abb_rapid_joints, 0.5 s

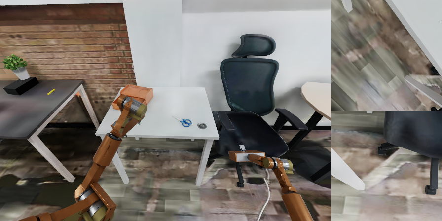R joints 116 -89 -69 -79 11 52 -8, 694 -418 -73, 67 1 -74, 3 -100 1, 84. L joints 28 115 -83 -82 24 114 -76, 679 200 160, 38 12 -92, 73 -65 22, 84. Base. Camera 163 -1 714, 77 3 -64, 2 -100 -2
T_ROB_R: MoveAbsJ [115.9,-89.0,-69.5,-79.0,10.8,51.5,-8.5], vmax, fine, tool0;
T_ROB_R: g_MoveTo 83.7;
T_ROB_L: MoveAbsJ [27.8,115.1,-83.2,-81.7,23.6,113.9,-75.7], vmax, fine, tool0;
T_ROB_L: g_MoveTo 83.9;
Set_base [0.0,0.0,0.0];

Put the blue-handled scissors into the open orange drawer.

T_ROB_L: g_MoveTo 83.0;
Set_base [24.3,0.3,-2.5];
